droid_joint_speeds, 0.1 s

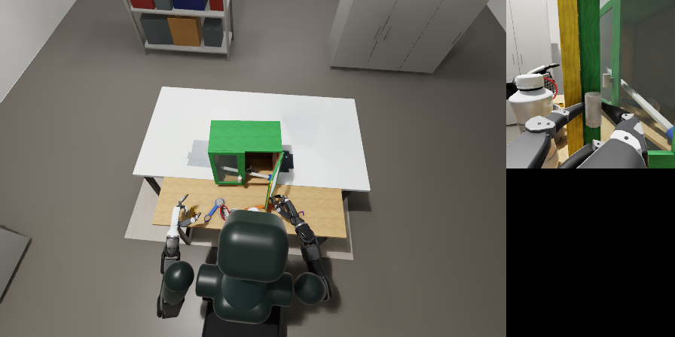R joints -6 -20 12 -17 20 10 14, 390 -93 152, 27 95 15, 96 -27 -2, 21, tips 21 77 203, 17 116 202, 3 69 135, -20 76 137, -43 84 138. L joints 14 16 13 -22 -5 -17 -4, 320 265 171, 55 -79 27, 71 61 34, 88, tips 2 61 186, 7 169 176, 20 97 133, 42 104 129, 65 111 125. Camera -82 -16 1277, 49 2 -87, 9 -100 2

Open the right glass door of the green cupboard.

[-0.13, -0.45, 0.14, 0.12, 0.27, -0.12, 0.03, 0.99, 0.000, 0.000, 0.000, 0.000, 0.000, 0.000, 0.000, 0.000, 0.000, 0.000, 0.000, 0.000, 0.000, 0.000, 0.000, 0.00, 0.00, 0.00, 0.00, 0.00, 0.00, 0.00, 0.00, 0.000, 0.000, 0.000, 0.000, 0.000, 0.000, 0.000, 0.000, 0.000, 0.000, 0.000, 0.000, 0.000, 0.000, 0.000]
